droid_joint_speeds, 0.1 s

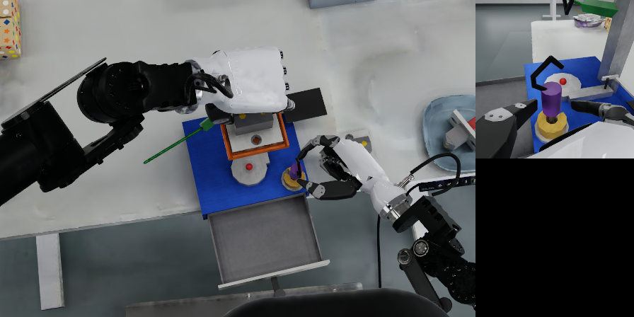R joints 21 -21 31 69 -74 -17 15, 395 -82 98, 6 97 -25, 100 -6 1, 33, tips -15 117 192, -16 177 201, -26 128 150, -48 134 144, -69 139 137. L joints -99 25 3 -78 106 -15 -28, 417 0 306, -20 -6 -98, 19 -98 2, 51, tips 57 120 194, 59 192 202, 60 135 146, 80 139 136, 101 145 128. Camera 95 35 1181, 29 -1 -96, -5 -100 0

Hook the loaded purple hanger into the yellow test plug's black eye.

[0.00, 0.01, 0.01, -0.01, 0.01, 0.01, 0.01, 0.59, 0.000, 0.000, 0.000, 0.000, 0.000, 0.000, 0.000, 0.000, 0.000, 0.000, 0.000, 0.000, 0.000, 0.000, 0.000, 0.00, 0.00, 0.00, 0.00, 0.00, 0.00, 0.00, 0.65, 0.000, 0.000, 0.000, 0.000, 0.000, 0.000, 0.000, 0.000, 0.000, 0.000, 0.000, 0.000, 0.000, 0.000, 0.000]
